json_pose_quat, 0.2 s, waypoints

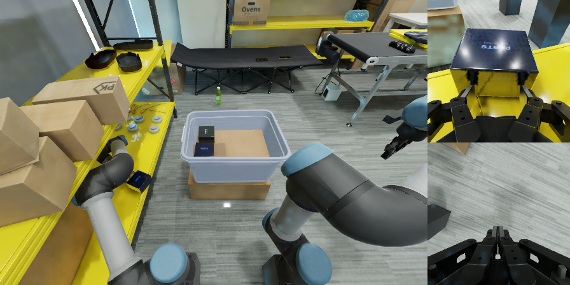R 334 -589 703, 0 0 -100, 43 -90 0, 1. L 499 657 258, -36 -76 -55, -92 39 7, 60. Camera -120 77 1240, 69 3 -72, 2 -100 -2
{"right": {"position": [0.334, -0.589, 0.703], "rotation": [0.001, 0.976, 0.218, 0.000], "gripper": 0.001}, "left": {"position": [0.499, 0.657, 0.258], "rotation": [0.413, 0.500, -0.723, 0.239], "gripper": 0.060}}

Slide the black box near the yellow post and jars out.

{"right": {"gripper": 0.000}, "left": {"position": [0.493, 0.643, 0.261], "rotation": [0.430, 0.501, -0.710, 0.246]}}
